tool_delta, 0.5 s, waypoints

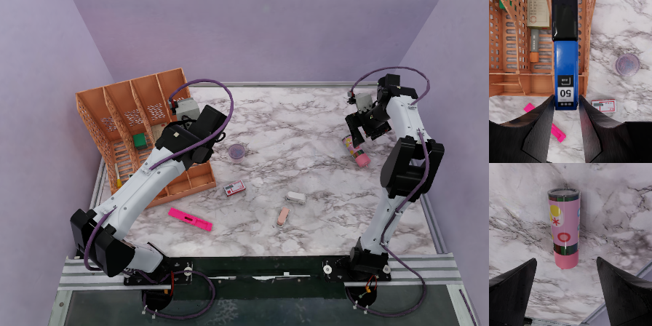R 431 867 572, -11 97 22, 91 1 42, 74. L -136 729 447, -28 69 67, 93 2 36, 28. Camera 961, 1 88 48, 100 -2 0

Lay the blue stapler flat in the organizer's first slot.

R500500500500500500499 L503496510504498501472
